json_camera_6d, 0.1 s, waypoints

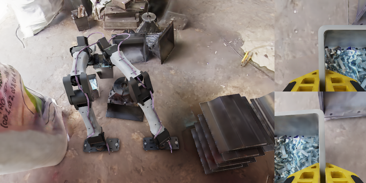R -156 -191 996, -7 -3 100, 100 0 7, 4. L -275 -193 1009, 7 0 100, 99 -10 -7, 4. Camera 921, -1 -51 -86
{"right": {"position": [-0.156, -0.191, 0.996], "rotation": [-0.001, -0.999, -0.034, 0.998, -0.004, 0.070], "gripper": 0.004}, "left": {"position": [-0.275, -0.193, 1.009], "rotation": [-0.095, -0.995, 0.007, 0.993, -0.095, -0.066], "gripper": 0.004}}

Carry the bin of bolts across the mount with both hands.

{"right": {"position": [-0.155, -0.201, 0.985], "rotation": [0.011, -0.997, -0.080, 0.997, 0.005, 0.081], "gripper": 0.000}, "left": {"position": [-0.275, -0.205, 0.997], "rotation": [-0.095, -0.995, -0.039, 0.993, -0.092, -0.071], "gripper": 0.000}}
